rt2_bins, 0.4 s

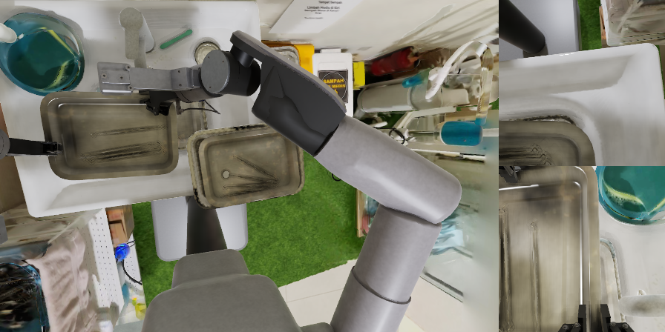R 458 111 133, -4 60 -80, 100 -3 -7, 14. L 354 303 136, -17 -11 -98, 3 99 -11, 16. Camera 397 20 738, -17 -21 -96, -4 -97 22

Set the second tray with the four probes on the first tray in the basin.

0 129 128 109 128 128 128 255 128 128 108 128 128 128 255
